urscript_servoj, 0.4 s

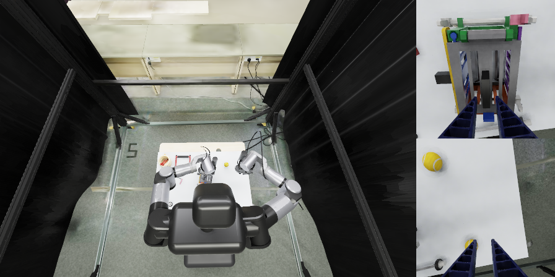R joints -44 -65 46 -107 -70 85 -30, 318 -269 191, 1 -1 -100, -21 -98 0, 21. L joints -67 20 -69 -78 61 83 28, 326 -1 132, 0 1 -100, -18 -98 -1, 26. Camera 40 -1 1440, 42 -1 -91, -2 -100 1
servoj([-0.7686, -1.1341, 0.8068, -1.8745, -1.2197, 1.4796, -0.5260]) # right
rq_move(204) # right
servoj([-1.1739, 0.3484, -1.2119, -1.3556, 1.0704, 1.4559, 0.4930]) # left
rq_move(192) # left

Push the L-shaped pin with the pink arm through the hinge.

rq_move(206) # right
servoj([-1.1673, 0.4205, -1.1674, -1.4620, 1.0831, 1.5076, 0.3305]) # left
